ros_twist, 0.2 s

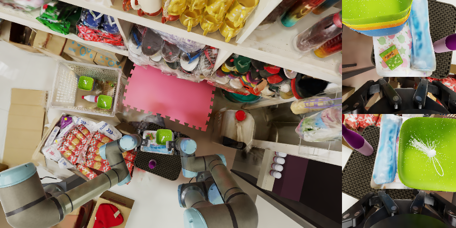R 258 -284 379, 1 18 -98, 100 -6 -1, 76. L 296 -70 378, -3 -10 -99, -97 26 0, 77. Camera 366 -223 1629, 6 -4 -100, -8 -100 4

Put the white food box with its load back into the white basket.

right_twist: {linear: {x: 0.001, y: 0.001, z: 0.195}, angular: {x: 0.00, y: 0.00, z: 0.00}}
right_gripper: {position: 0.075}
left_twist: {linear: {x: 0.001, y: 0.003, z: 0.195}, angular: {x: 0.00, y: 0.00, z: 0.00}}
left_gripper: {position: 0.076}
